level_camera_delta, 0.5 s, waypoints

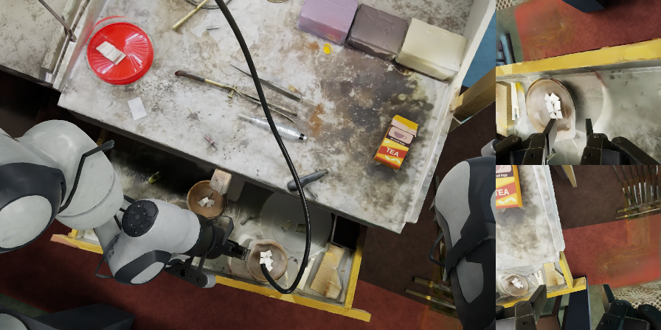R 367 818 76, -6 99 -12, 88 0 -48, 66. L -21 1110 48, 47 87 -12, -81 49 32, 36. Camera 968, 0 97 23, 100 0 0

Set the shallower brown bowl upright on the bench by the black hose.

R501500500500500500499 L523540493500500500501
